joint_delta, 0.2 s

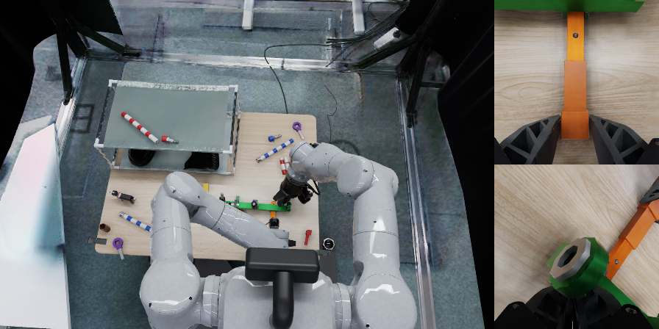R joints -5 -85 -62 -60 -58 -42 -31, 362 -48 21, -36 24 -90, -57 70 42, 0. L joints 25 -77 34 -107 -133 -25 69, 228 -20 16, 27 -2 -96, -2 -100 2, 24. Camera -23 53 1304, 38 2 -92, 5 -100 0

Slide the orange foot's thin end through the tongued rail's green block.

R500500500500500500500501 L497502496506495510496487
